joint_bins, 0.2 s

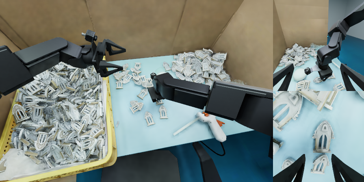R joints -42 19 81 -79 -59 -44 71, 510 -89 49, 0 -4 -100, 29 -96 4, 49. L joints 56 -38 -73 68 39 -61 31, 553 84 303, -7 -100 0, -100 7 1, 90. Torso joints 17. Base. Camera 218 25 635, 50 0 -86, 0 -100 -1

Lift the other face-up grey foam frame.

125 121 137 121 134 122 135 127 128 128 128 128 128 128 128 231 128 128 128 128
